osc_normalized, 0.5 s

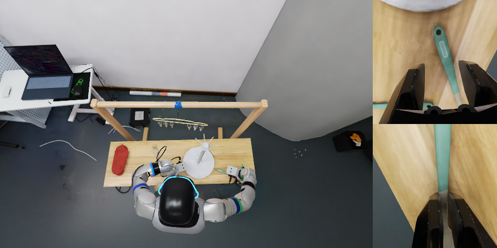R 181 -317 14, 7 28 -96, 96 -28 -1, 9. L 174 46 45, 7 -14 -99, -90 -43 0, 38. Camera 62 -15 1161, 37 1 -93, 5 -100 1

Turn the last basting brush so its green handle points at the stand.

[0.009, -0.002, 0.062, 0.000, 0.000, 0.002, 0.02, 0.027, 0.135, 0.070, -0.071, -0.017, -0.553, 0.03]
